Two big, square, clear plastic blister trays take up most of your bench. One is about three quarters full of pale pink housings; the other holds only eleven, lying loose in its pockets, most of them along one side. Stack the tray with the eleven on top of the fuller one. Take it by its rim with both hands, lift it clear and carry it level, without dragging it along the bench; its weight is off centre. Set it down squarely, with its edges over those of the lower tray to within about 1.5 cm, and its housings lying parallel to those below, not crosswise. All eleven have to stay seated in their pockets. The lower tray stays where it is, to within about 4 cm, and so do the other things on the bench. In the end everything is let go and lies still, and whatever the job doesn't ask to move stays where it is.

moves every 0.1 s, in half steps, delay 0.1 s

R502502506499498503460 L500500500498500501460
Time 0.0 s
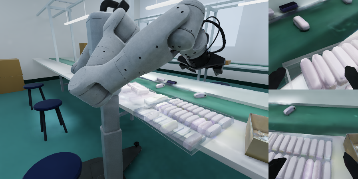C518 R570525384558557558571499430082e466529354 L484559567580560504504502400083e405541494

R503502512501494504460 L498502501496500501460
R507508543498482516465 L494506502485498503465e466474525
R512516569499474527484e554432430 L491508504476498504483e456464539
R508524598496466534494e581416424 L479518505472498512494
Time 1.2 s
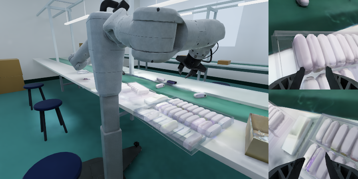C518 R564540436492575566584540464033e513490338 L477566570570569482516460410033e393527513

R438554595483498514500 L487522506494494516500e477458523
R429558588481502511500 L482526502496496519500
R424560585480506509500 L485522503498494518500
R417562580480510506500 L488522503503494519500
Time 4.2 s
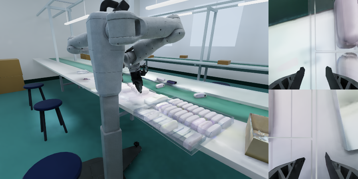C518 R510583491521597510543500410033e549479440 L471584575529595513543500410033e385498529

R501552497 L503552501e515488529
R501546497 L496548493
R501528497498500501491 L493530497498500501491
R501514497500500500491 L500514500498500501491
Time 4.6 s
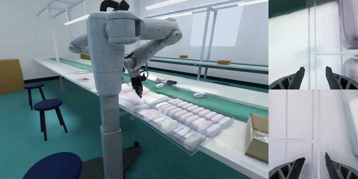C518 R510592491521597510543500410031e547482444 L471593575529595514543501410031e387497533

R502506499500500500471 L501506502500500500471
R501504497499498498475 L501502502500500500475
R500502500500500500489 L500500500500500500489
R500500500500500500489 L500500500500500500489
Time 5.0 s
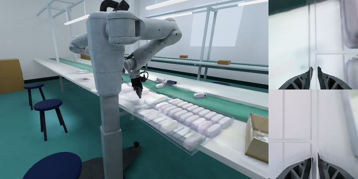C518 R510594491521597510543500410012e546482444 L471594575529595514543501410012e388497534

R500500500500500500489 L500500500500500500489
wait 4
R500492500 L500492500
R500484500 L500484500
R501458502 L501458502
R501434502e517478474 L503434501
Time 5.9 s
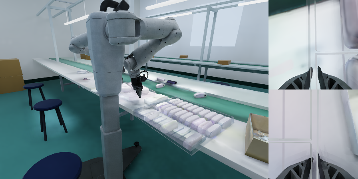C518 R510591491520597510543500410012e547480444 L471592574528595514543501410012e387497533

R506430506e518482469 L509432506
R508438509 L510438508
R531458525502498499490 L530458523
R553476539 L549476537501498497490e532488551
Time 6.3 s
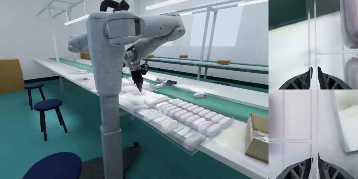C518 R512580492520597509544499410012e549476439 L472580575528595514543500410012e387496532

R592488544502498499490e519504463 L587486540503498498490e560486582
R619494538e524506453 L613492535502498499490
R621496486501500502490 L620492485502500499490
R617496441502498499490 L613490439503498498490
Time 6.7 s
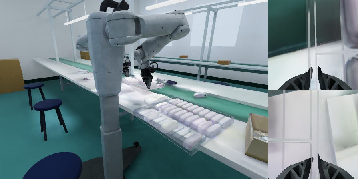C518 R531578498520597510546500411012e553475431 L489579580527595514547499411012e398493546

R601496403 L593494399e580452562
R585496390500498500490 L578494387503500501490e593440560
R573498379498496501490 L564502373
R569500377500496500490 L558502372501502502490
